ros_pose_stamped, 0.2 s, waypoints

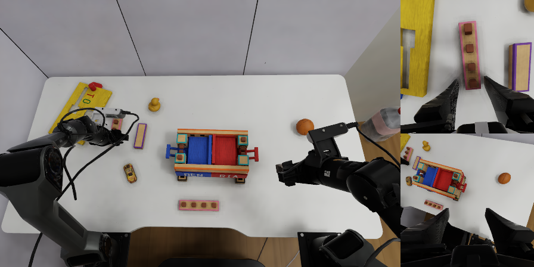R 192 -203 239, 39 25 -89, 26 -95 -15, 82. L 359 355 19, 26 -2 -97, -6 -100 0, 55. Camera 12 8 854, 40 3 -92, 0 -100 -4
right_pose: {position: {x: 0.1925, y: -0.2028, z: 0.2388}, orientation: {x: -0.965, y: -0.110, z: -0.216, w: 0.102}}
right_gripper: {position: 0.0816}
left_pose: {position: {x: 0.3593, y: 0.3548, z: 0.0194}, orientation: {x: 0.991, y: -0.028, z: 0.131, w: 0.006}}
left_gripper: {position: 0.0552}

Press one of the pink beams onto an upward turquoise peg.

right_pose: {position: {x: 0.1924, y: -0.2027, z: 0.2388}, orientation: {x: -0.965, y: -0.110, z: -0.215, w: 0.103}}
right_gripper: {position: 0.0812}
left_pose: {position: {x: 0.3624, y: 0.3537, z: 0.0146}, orientation: {x: 0.990, y: -0.030, z: 0.134, w: 0.007}}
left_gripper: {position: 0.0556}
